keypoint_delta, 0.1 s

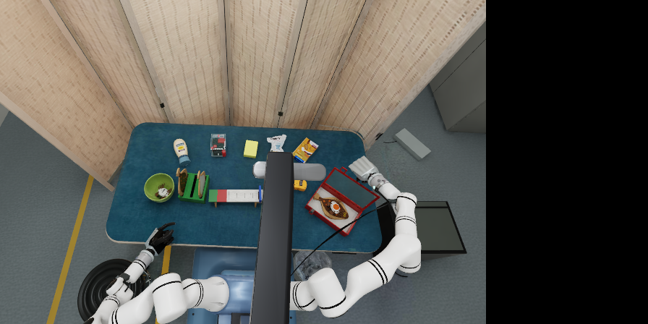R 556 1086 477, 11 99 -9, -41 13 90, 40, tips -31 73 137, -35 128 135, -30 80 72, -46 84 67, -64 89 60. L -296 1160 257, 59 -50 63, -10 74 67, 52, tips 35 68 137, 39 134 135, 32 81 72, 49 85 65, 66 90 57. Camera 1297, 1 89 45, 100 -2 0

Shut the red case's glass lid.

R502508499498500504502499496t500500500i500500500m500500500 L500500500500506505501494495t500501500i500499500m500500500
